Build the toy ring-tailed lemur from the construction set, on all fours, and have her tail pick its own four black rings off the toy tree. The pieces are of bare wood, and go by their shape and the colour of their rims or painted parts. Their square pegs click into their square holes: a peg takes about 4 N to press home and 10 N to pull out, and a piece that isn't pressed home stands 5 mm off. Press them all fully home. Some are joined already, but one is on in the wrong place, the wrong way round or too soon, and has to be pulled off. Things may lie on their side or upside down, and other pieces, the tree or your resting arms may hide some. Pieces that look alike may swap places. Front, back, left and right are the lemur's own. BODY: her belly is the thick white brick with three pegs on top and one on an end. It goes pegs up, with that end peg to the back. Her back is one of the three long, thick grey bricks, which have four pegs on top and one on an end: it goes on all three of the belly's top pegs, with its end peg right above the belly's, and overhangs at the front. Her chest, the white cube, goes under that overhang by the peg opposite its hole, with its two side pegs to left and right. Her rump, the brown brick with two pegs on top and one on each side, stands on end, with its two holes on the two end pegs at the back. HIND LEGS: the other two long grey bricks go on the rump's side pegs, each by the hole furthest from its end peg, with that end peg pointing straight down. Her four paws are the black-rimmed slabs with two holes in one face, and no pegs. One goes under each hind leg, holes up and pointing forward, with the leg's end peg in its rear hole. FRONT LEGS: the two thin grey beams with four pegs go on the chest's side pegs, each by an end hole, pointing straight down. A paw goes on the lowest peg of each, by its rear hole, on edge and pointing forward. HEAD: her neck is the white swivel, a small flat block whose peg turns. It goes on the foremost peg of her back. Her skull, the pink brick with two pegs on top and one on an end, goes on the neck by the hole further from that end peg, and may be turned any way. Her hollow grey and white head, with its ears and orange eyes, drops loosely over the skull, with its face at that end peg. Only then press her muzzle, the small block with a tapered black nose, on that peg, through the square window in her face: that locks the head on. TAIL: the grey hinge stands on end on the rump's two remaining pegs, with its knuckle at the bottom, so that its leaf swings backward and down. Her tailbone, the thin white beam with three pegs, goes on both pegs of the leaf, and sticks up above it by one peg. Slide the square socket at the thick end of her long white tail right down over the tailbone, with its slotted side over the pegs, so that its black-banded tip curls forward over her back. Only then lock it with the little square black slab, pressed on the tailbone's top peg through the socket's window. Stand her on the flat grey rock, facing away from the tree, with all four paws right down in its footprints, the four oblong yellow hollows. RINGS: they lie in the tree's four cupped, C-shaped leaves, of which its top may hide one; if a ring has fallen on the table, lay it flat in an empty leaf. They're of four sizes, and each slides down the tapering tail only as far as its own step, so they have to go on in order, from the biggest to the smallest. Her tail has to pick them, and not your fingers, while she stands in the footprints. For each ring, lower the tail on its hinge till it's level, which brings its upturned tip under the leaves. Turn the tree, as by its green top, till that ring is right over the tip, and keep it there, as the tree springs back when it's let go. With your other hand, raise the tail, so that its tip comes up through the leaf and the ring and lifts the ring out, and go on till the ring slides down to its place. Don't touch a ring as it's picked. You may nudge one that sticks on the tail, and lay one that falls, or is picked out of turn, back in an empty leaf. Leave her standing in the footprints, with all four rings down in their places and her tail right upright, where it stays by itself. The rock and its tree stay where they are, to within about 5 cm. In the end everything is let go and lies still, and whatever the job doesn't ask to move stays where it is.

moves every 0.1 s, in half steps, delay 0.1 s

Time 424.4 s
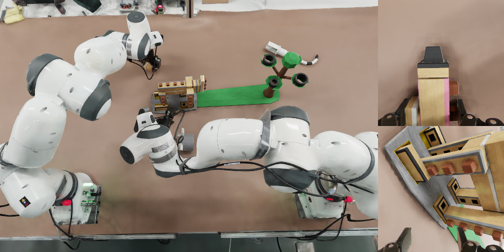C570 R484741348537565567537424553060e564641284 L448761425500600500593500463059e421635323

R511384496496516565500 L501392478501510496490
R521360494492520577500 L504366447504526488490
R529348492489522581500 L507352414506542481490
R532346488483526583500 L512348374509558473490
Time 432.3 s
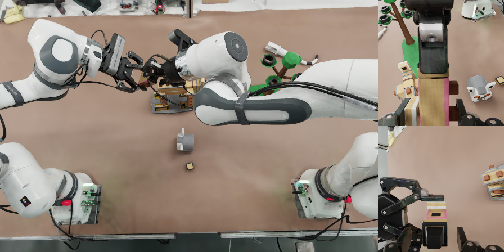C570 R468670351434572523573568494060e610598284 L464681355573568494480512403059e358594262

R505500502
R504500501
R504500501
R504500501
R504500501
R504500501
R504500501
R504500501
R504500501
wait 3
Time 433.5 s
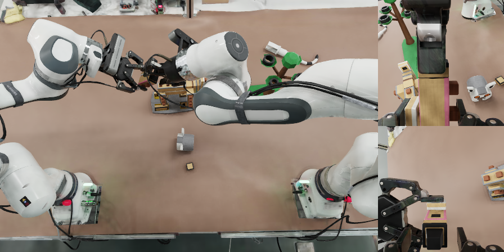C570 R469670352434572523573568494060e611598284 L464681355573568494480512403059e359594262

hold
R506496500
R508492499497502499500
R508492499
R508492499
R508494497
R508494497
R508494497
R508494497
R508494497
R507494495
R507496495
R506500498
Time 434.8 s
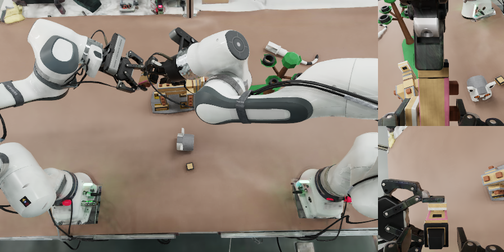C570 R469669352434572523573569493060e611598284 L464681355573568494480512403059e359594263

R504502499
R504504499
R504504499
R504504499
R504504499
R504504499
R504502499
hold
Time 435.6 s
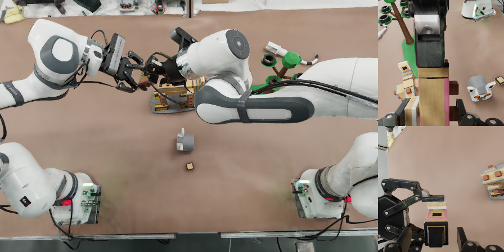C570 R469669351435572523573568493060e611597284 L464681355573568494480512403059e359594263

hold
hold
R503500501502500499460
R503500501502500499460
R503500501502500499460
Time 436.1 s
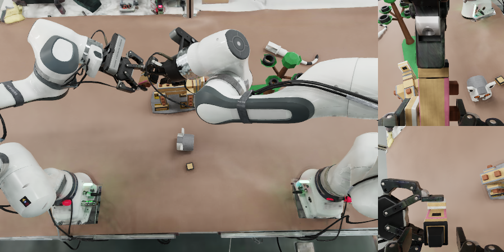C570 R469669351435572523573568493050e611597284 L464681355573568494480512403059e359594263

R501500502502500499460
R501500502500500500470
R500500500500500500470
R500500500500500500470
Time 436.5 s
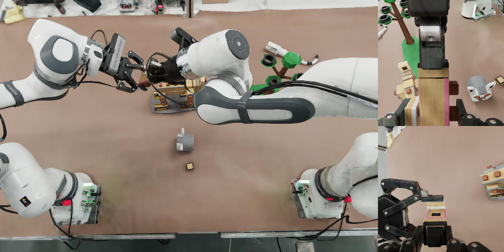C570 R470669351435572523573568493030e612597284 L464681355573568494480512403059e359594263

hold
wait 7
L500500500500500500528
L500500500500500500528
L500500500500500500528
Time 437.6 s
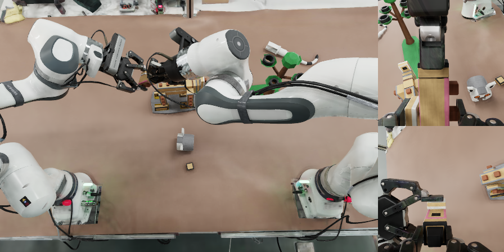C570 R470669351435572523573568493030e612597284 L464681355573568494480512403061e359594263

L500500500500500500524
L500500500500500500510
R497498497
R497498497
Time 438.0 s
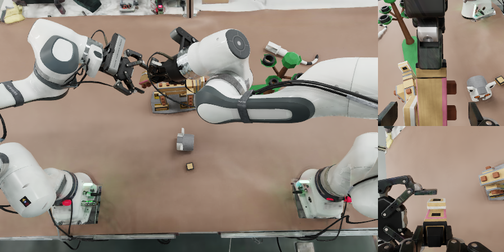C570 R470669352435573523573568493030e612597284 L464681355573568494480512403086e359594263

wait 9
R500498500 L498498501
R503498501499502503490 L496496501
R517490505491514505490 L484486502
R532484505483524511490 L471474502
R557472509470540517490 L452454503498498501500
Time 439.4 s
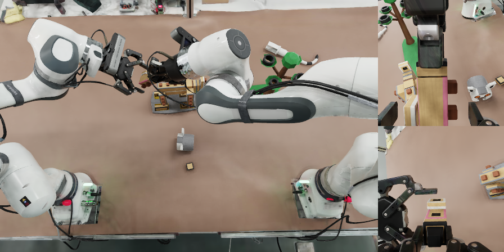C570 R470668352435572523572568489030e613597283 L464681355573568494480512403086e358595262

R576462511461552523490 L436438504496494499500
R593454509455560527490 L441428500485484499500
R603452507453564530490 L452426496477474500500
R607452508452566530490 L478436493462460501500
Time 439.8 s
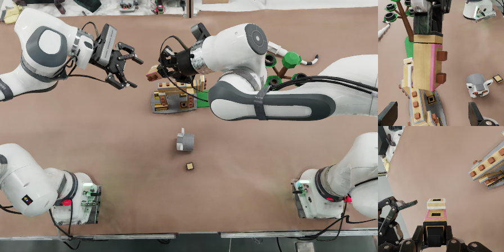C570 R479663355434570526557570457030e621595282 L457674357572569494484507402086e357595259

R610452509450566533490 L502446493453448504500
R609452513450566533490 L519456493446442505474
R607452512451566535490 L526460497443438506474
R602452512453564534490 L527464505441434507474
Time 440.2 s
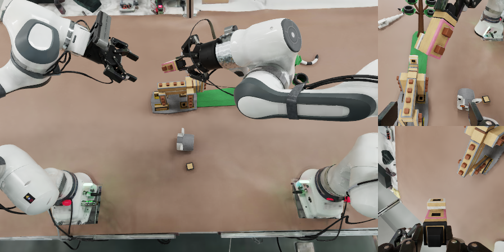C570 R494655357432567531525560424030e635592277 L459667357573568494510482402079e357596255

R600452510455562534490 L528464511441432507489
R584460510462552529490 L527468516441430507500
R570466506467544527490 L528470518443430506500
R548478502477530519490 L531472521443430506500
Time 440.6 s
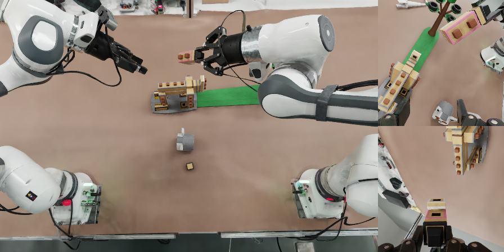C570 R508648359432563536491542410030e646592270 L464661356572569497542453422060e361595253

R528488500487520511490 L532474523441432507500
R513494500494510506490 L532474524440432505500
R505498502497506503490 L533474526440432505500
R501498504 L535472526439432503500
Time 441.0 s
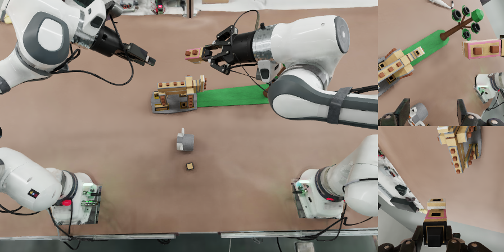C570 R513646359431562538480534408030e650593267 L470656357572570500564434460060e365595252

R501496504 L534472524439432503500
R499496504 L534472522441432500500
R499496504 L533470520441432500500
R499496504 L533470520441432500500
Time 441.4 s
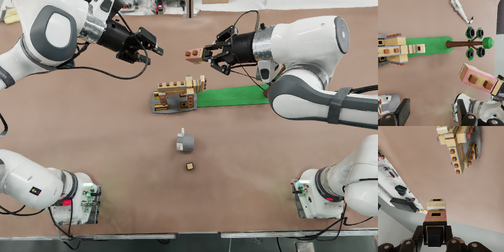C570 R513647359431562538480534408030e650593267 L476651359571570504570429508060e369594252

R499496504 L533470520440432499500
R499496504 L533470520440432499500
R499496504 L533472520439432497500
R499496503 L535472521439434497500
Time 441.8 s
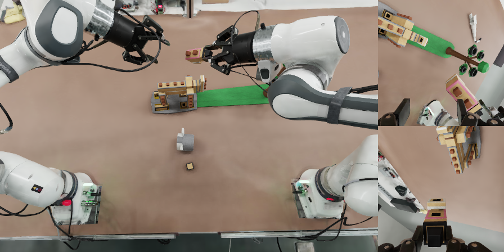C570 R513647359431562538479533408030e650593267 L482646360570571507558438553060e373594253

R499496503 L535474521442434498500
L538486522450444497500
L542498523457452499500
L539514520470466498500
